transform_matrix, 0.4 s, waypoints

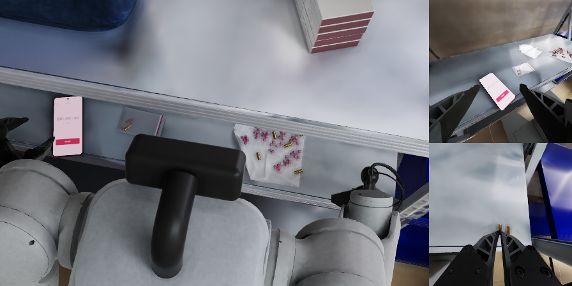R 285 -350 16, 45 -15 -88, 3 -98 18, 6. L 254 399 139, 74 -33 -59, -41 -91 0, 82. Camera -87 -63 1232, 33 6 -94, 19 -98 0
right matrix: 0.893 0.029 0.450 0.285 0.108 -0.983 -0.150 -0.350 0.438 0.182 -0.880 0.016; gripper: 0.006
left matrix: 0.540 -0.407 0.737 0.254 -0.238 -0.914 -0.329 0.399 0.807 0.002 -0.590 0.139; gripper: 0.082

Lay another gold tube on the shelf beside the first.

right matrix: 0.893 0.005 0.451 0.287 0.086 -0.984 -0.158 -0.354 0.442 0.180 -0.879 0.010; gripper: 0.021
